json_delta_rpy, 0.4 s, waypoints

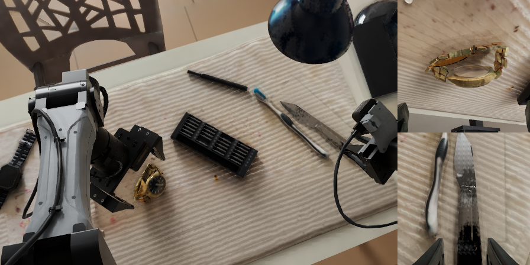R 284 -285 49, 57 31 -76, 47 -88 -1, 37. L 348 106 75, -33 -33 -89, 61 -79 7, 98. Camera 159 71 824, 30 -11 -95, -35 -94 0

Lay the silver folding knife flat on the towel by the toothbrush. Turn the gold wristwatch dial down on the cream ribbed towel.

{"right": {"position": {"x": 19.2, "y": 6.4, "z": -16.3}, "rotation": {"roll": 0.0, "pitch": -0.3, "yaw": -0.2}, "grip": 0.37}, "left": {"position": {"x": -0.5, "y": -1.8, "z": -30.9}, "rotation": {"roll": 1.4, "pitch": 3.0, "yaw": 0.7}}}
